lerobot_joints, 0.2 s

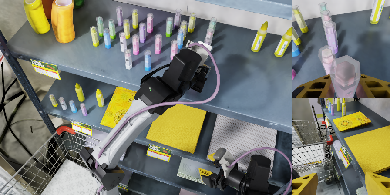R joints 1 38 28 -28 -56 -33, 191 -82 191, 41 84 -35, 90 -44 0, 55. L joints -35 94 123 -52 -14 -6, 382 6 458, 87 -32 -38, -34 -94 0, 23. Camera -223 32 1124, 56 13 -82, 23 -97 0
{"right_j1.pos": 1.4, "right_j2.pos": 38.3, "right_j3.pos": 27.9, "right_j4.pos": -28.0, "right_j5.pos": -56.0, "right_j6.pos": -33.2, "right_grip.pos": 59, "left_j1.pos": -34.8, "left_j2.pos": 93.7, "left_j3.pos": 123.0, "left_j4.pos": -52.4, "left_j5.pos": -13.5, "left_j6.pos": -5.6, "left_grip.pos": 24}

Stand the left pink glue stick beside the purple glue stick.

{"right_j1.pos": 1.4, "right_j2.pos": 38.3, "right_j3.pos": 27.9, "right_j4.pos": -28.0, "right_j5.pos": -56.0, "right_j6.pos": -33.2, "right_grip.pos": 59, "left_j1.pos": -37.1, "left_j2.pos": 86.3, "left_j3.pos": 117.6, "left_j4.pos": -53.9, "left_j5.pos": -17.3, "left_j6.pos": -7.0, "left_grip.pos": 13}
